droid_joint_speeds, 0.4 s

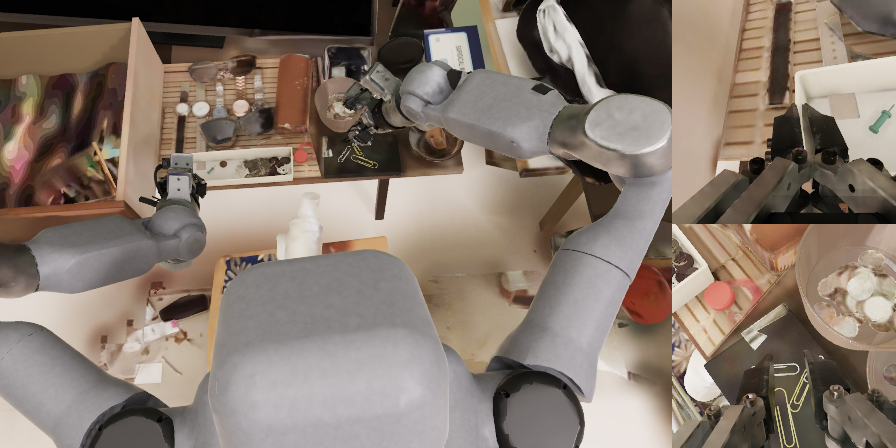R joints -138 -54 82 82 92 -28 -14, 613 -82 71, 30 42 -86, 81 -58 -1, 23. L joints 150 42 -80 -105 -100 -6 -53, 598 269 34, 80 11 -60, -3 -97 -22, 5. Camera -47 -5 1139, 40 -3 -92, -10 -99 -1

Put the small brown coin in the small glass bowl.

[-0.03, -0.29, 0.09, 0.12, 0.66, -0.06, 0.76, 0.74, 0.00, 0.00, 0.00, 0.00, 0.00, 0.00, 0.00, 0.99]
